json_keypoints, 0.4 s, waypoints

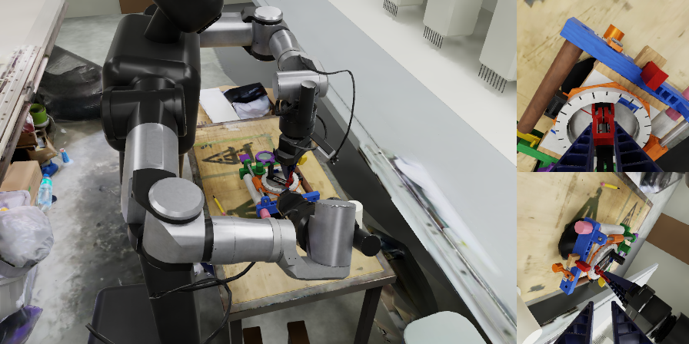R 264 -256 226, -14 82 -55, -52 41 75, 18. L 308 -42 148, -2 2 -100, -66 -75 0, 18. Camera 113 -981 905, 9 78 -62, 99 -12 0
{"right": {"points": [281.4, -354.2, 292.1, 274.1, -263.4, 211.7, 254.7, -247.8, 239.9]}, "left": {"points": [310.4, -44.6, 267.9, 295.6, -56.6, 147.8, 320.8, -27.8, 148.0]}}

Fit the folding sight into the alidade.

{"right": {"points": [281.4, -354.2, 291.9, 273.9, -263.3, 211.9, 254.8, -247.9, 239.6]}, "left": {"points": [309.3, -44.7, 262.2, 300.5, -49.7, 142.2, 313.7, -34.7, 142.3]}}
